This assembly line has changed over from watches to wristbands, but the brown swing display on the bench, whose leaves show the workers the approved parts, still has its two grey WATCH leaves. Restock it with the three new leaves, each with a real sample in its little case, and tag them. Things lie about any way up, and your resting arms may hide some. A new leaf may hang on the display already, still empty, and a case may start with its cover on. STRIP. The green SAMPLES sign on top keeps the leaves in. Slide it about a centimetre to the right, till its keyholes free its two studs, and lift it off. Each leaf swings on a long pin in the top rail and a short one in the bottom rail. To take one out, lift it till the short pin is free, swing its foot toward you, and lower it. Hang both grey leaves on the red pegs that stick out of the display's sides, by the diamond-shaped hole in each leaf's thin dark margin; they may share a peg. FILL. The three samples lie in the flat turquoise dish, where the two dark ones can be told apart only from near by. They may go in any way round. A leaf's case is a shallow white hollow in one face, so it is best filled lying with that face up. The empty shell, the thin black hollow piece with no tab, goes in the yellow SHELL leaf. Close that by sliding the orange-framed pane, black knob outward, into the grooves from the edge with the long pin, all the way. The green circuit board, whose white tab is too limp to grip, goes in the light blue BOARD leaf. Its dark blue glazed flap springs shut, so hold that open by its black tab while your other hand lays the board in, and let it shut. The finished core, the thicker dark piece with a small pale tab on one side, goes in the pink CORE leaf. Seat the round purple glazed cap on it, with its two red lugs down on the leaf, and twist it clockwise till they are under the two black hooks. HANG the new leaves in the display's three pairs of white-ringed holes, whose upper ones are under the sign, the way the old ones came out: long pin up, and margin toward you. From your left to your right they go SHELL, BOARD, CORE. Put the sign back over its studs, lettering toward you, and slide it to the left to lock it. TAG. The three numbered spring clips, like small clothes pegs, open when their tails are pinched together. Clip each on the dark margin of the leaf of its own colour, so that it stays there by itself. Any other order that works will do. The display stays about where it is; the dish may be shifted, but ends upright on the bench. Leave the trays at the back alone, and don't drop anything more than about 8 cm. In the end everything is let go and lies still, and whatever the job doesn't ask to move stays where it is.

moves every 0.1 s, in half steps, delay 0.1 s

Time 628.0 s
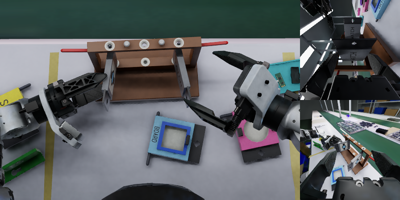C577 R515667290418526551553501585083e567677235 L479695295592499539501600502073e433678241

L500478500500500500495
L500472500501500498495
L497472501502500496508
L497474501505500493500
L497490501
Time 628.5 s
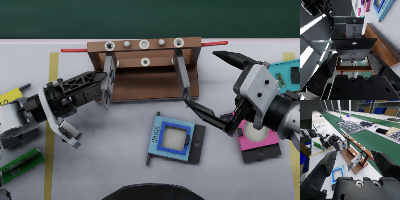C577 R515667290418526551553501585083e567677235 L479692295592499539500600501072e433678240

L497492501
L497494501
L497496501
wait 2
L499496497492500499504
L500492496483500499500
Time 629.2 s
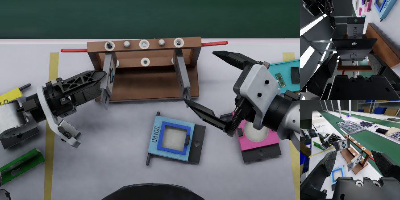C577 R515667290418526551553501585083e567677235 L479691295592499539501600501072e432678240

L500490494477500499500
L499488493477500497500
L499492491477500497500
L499496491476500496500
L501506492482500497500
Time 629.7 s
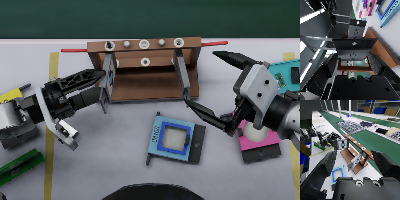C577 R515667290418526551553501585083e567677235 L479689293592505539501599485072e431677239

L500516494489500500500
L500524494e496496498
L500524494
L500526494496500505500
L502520494
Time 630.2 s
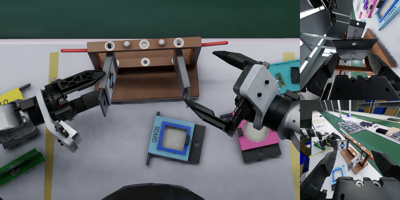C577 R515667290418526551553501585083e567677235 L478691293592506539502598481072e430677238

L502518496
L502522494
L502518494
L502514496
L501508498
